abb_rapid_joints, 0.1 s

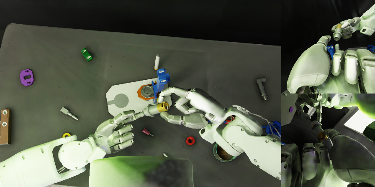R joints 63 -70 4 117 -52 -14 24, 361 -56 290, -10 97 -22, -99 -11 -1, 22, tips -49 -76 197, -47 -106 197, -29 -73 101, -9 -77 96, 10 -85 87. L joints 58 -59 -5 115 37 11 8, 352 12 244, 31 -72 62, 9 -63 -77, 34, tips -46 75 196, -46 117 195, -23 80 98, -2 81 92, 15 86 84. Camera 175 2 1053, 28 0 -96, 0 -100 0
T_ROB_R: MoveAbsJ [63.5,-69.6,4.4,117.4,-51.9,-13.7,23.8], vmax, fine, tool0;
T_ROB_R: g_MoveTo 21.7;
T_ROB_R: Set_thumb [-49.0,-75.8,197.3];
T_ROB_R: Set_index [-47.4,-106.2,197.0];
T_ROB_R: Set_middle [-29.1,-73.4,100.7];
T_ROB_R: Set_ring [-9.0,-76.8,96.0];
T_ROB_R: Set_little [10.5,-84.7,87.1];
T_ROB_L: MoveAbsJ [58.0,-59.4,-5.2,115.5,37.0,11.5,7.6], vmax, fine, tool0;
T_ROB_L: g_MoveTo 34.1;
T_ROB_L: Set_thumb [-46.4,74.6,196.5];
T_ROB_L: Set_index [-45.5,116.7,195.5];
T_ROB_L: Set_middle [-23.2,80.2,98.0];
T_ROB_L: Set_ring [-2.2,81.1,92.5];
T_ROB_L: Set_little [14.9,85.8,84.0];

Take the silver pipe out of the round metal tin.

T_ROB_R: MoveAbsJ [63.4,-68.4,4.6,117.3,-51.6,-14.7,24.0], vmax, fine, tool0;
T_ROB_R: g_MoveTo 0.0;
T_ROB_R: Set_index [-47.3,-106.0,197.0];
T_ROB_R: Set_middle [-29.1,-73.3,100.8];
T_ROB_L: MoveAbsJ [57.7,-58.9,-5.3,115.6,37.9,11.8,7.3], vmax, fine, tool0;
T_ROB_L: g_MoveTo 35.7;
T_ROB_L: Set_thumb [-46.3,74.9,196.4];
T_ROB_L: Set_index [-45.4,116.5,195.4];
T_ROB_L: Set_middle [-23.2,80.1,98.1];
